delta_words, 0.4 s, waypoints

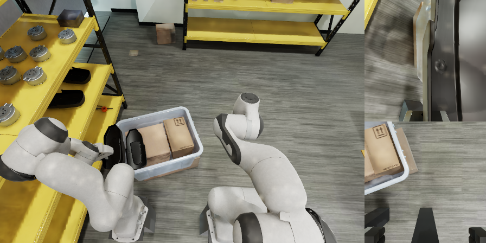R 269 845 475, 1 100 -1, 100 -1 -5, 78. L -464 1159 470, 38 92 10, 89 -39 24, 5. Camera 1559, 2 84 55, 100 -2 0

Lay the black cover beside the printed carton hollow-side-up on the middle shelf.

L left 4 down 35 near 98 tipaway 23 ccw 11 tipright 12 close 5
